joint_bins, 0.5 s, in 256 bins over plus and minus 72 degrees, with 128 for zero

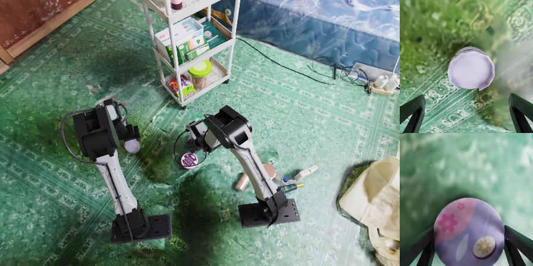R joints 30 146 64 25 0 1, 406 2 18, 48 27 -83, 49 -87 0, 76. L joints 13 136 87 -42 0 1, 401 323 98, -2 0 -100, 21 -98 0, 97. Camera -114 14 1070, 47 -3 -88, -11 -99 -2

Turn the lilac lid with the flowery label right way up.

128 127 128 128 128 128 254 127 135 130 132 128 127 255
